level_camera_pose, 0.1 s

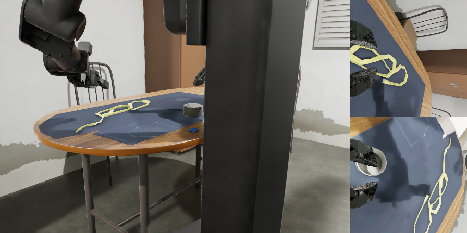R 98 187 1312, -62 78 -9, -14 0 99, 32. L -331 186 1221, 9 40 91, 99 0 -10, 39. Camera 329, 0 25 97, 100 0 0
R525547578438578491486500599032 L417546555509540591599500490039

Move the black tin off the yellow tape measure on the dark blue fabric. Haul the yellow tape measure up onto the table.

done
